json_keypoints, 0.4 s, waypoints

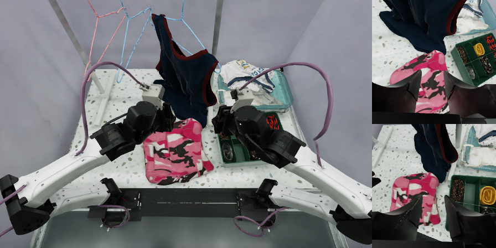R 239 -113 270, 83 32 -45, 26 -94 -20, 46. L 254 77 260, 81 -39 -44, -30 -92 26, 46. Camera -107 12 854, 48 0 -87, 0 -100 0
{"right": {"points": [138.5, -151.9, 323.2, 229.9, -81.8, 276.0, 247.2, -144.1, 263.0]}, "left": {"points": [157.0, 123.7, 313.4, 243.9, 46.7, 268.7, 263.5, 107.0, 251.3]}}

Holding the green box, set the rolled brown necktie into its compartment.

{"right": {"points": [172.1, -159.1, 314.0, 244.5, -103.9, 230.7, 255.0, -160.1, 222.6]}, "left": {"points": [129.5, 79.9, 273.2, 184.3, -20.2, 226.5, 224.0, 19.8, 221.8]}}
